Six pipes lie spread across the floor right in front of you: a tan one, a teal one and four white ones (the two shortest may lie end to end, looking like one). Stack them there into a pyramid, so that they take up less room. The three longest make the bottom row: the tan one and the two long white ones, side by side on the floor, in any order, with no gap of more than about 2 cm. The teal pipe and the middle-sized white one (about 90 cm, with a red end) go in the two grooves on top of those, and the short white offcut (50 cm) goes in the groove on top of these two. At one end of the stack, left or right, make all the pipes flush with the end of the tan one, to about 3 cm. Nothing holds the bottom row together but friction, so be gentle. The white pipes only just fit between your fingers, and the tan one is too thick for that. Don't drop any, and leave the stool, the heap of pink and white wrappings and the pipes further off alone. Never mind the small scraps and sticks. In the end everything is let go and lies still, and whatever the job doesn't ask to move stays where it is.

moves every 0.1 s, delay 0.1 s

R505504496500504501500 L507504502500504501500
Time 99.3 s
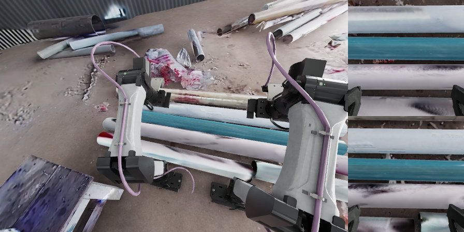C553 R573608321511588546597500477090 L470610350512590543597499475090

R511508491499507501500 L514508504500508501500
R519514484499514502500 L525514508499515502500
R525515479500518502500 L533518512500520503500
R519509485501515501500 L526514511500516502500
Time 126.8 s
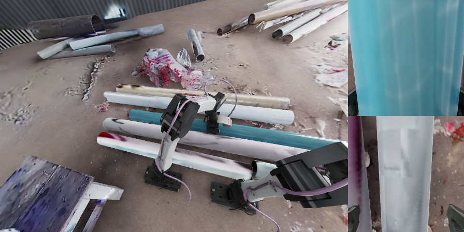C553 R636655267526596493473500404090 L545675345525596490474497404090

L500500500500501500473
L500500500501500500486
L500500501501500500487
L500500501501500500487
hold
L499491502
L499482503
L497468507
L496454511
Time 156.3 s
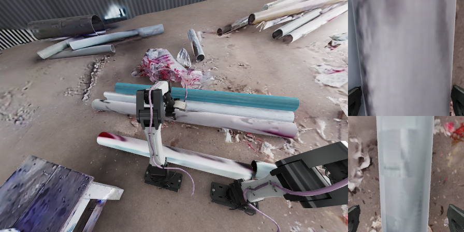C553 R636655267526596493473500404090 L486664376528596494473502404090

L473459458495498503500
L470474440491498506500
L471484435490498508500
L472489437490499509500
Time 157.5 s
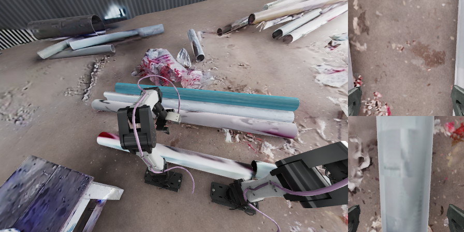C553 R636655267526596493473500404090 L477656340529594484472493404090

L472495440490500512500
L473495445490500511500
L475495450490500511500
L477495458491500510500
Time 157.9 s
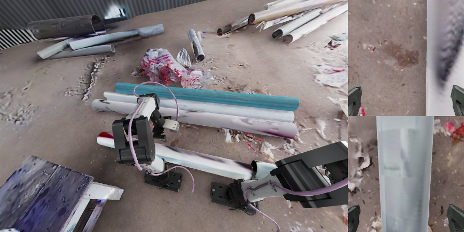C553 R636655267526596493473500404090 L473655327527594481472489405090

L479495461491500510500
L480495463491500510500
L481495464491500510500
L481495464491500510500
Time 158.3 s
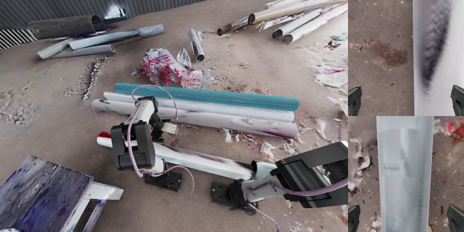C553 R636655267526596493473500404090 L472655323526594479471487405090

L481495465492499509500
L481495465492499509500
L482495465491499509500
L483495468491500509500
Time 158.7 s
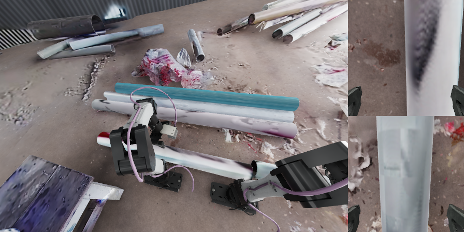C553 R636655267526596493473500404090 L471655320525594479472487405090

L484496470491500509500
L484495473492500509500
L484495473492499509500
L484495474492499509500
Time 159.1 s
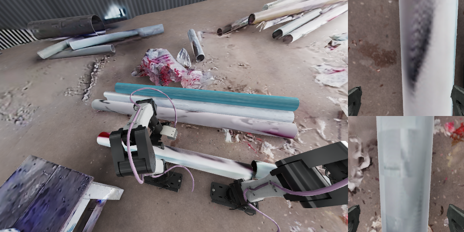C553 R636655267526596493473500404090 L471656319525594478471486405090

L484495474492499509500
L487495477493500508500
L490497481493500506500
L493498486494500505500
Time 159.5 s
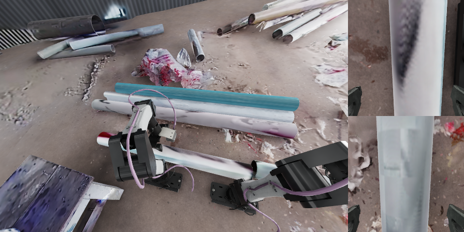C553 R636655267526596493473500404090 L468654315520595475473481406090

L495499492496500503500
L498500496
hold
hold
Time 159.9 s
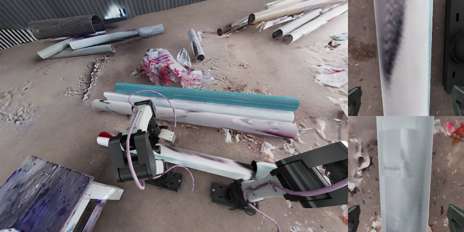C553 R636655267526596493473500404090 L467654313517594472473477407090

hold
L501500502
L501500502
L501500502
L501500502
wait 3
L500511500
L500522498
L499532496
L498534498
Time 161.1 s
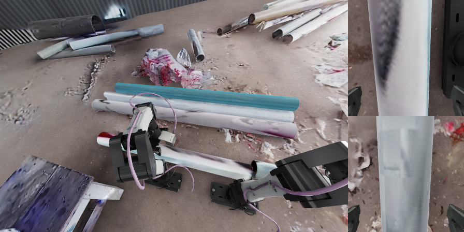C553 R636655267526596493473500404090 L467659310518593469473474407090

L497529503504499500500
L497525505504500500500
L497522506504501500500
L498521504
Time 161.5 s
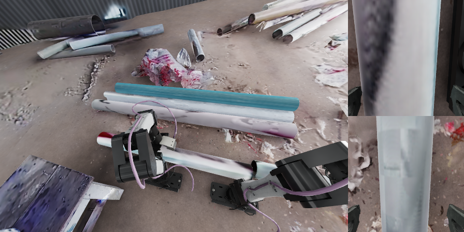C553 R636655267526596493473500404090 L467666309518594471475476406090

L498516501
L498514501
L497512501
L497512500
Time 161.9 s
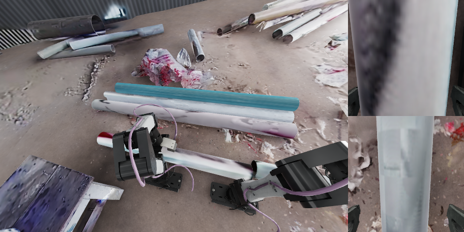C553 R636655267526596493473500404090 L467671309518594473475478406090

L497512500
L498512499
L498511499
L498508500
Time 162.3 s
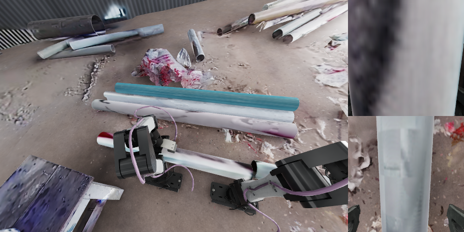C553 R636655267526596493473500404090 L467674308519594473475478406090

L498505501
L498504501
L498504500
L498503500
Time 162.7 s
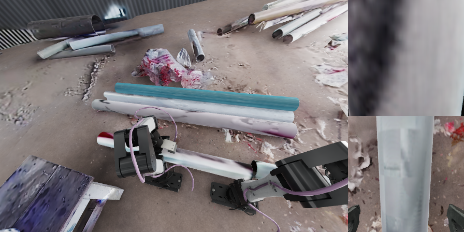C553 R636655267526596493473500404090 L466675308519594473475478406090

L498502500
hold
hold
hold
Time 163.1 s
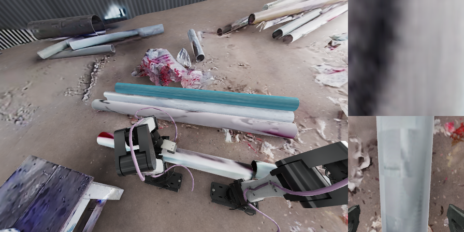C553 R636655267526596493473500404090 L466675308518595473473478406090

hold
hold
L500499499499499500473
L500499499499500500473
L500500500500500500478
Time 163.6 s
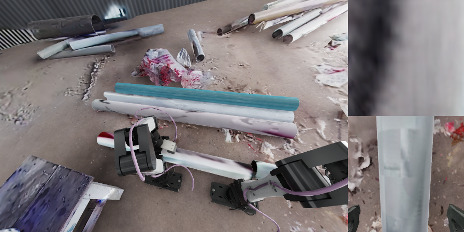C553 R636655267526596493473500404090 L466675308518595473473478406086

L500500500500499500478
L500500500500499500478
L502492505
L503485510
L506474518
L509464525
L517457529501499499490
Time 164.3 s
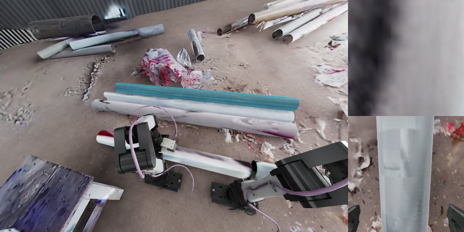C553 R636655267526596493473500404090 L466672314516596475474480406086

L523456528500499497490
L528459523499498496490
L530463522499497495490
L530466519499496494490
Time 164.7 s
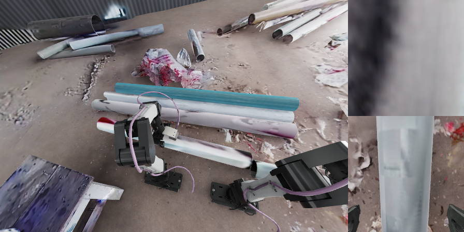C553 R636655267526596493473500404090 L470663327514597480471484405086

L531467521500496493490
L531466524502496493490
L531466525503496493490
L533465527504496493490
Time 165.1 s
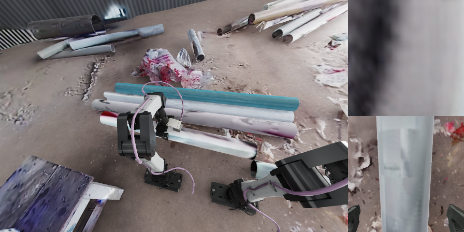C553 R636655267526596493473500404090 L476657335515597482472487405086

L534465527504497493490
L534466525504497493490
L538468525504497493490
L542469524505497493490
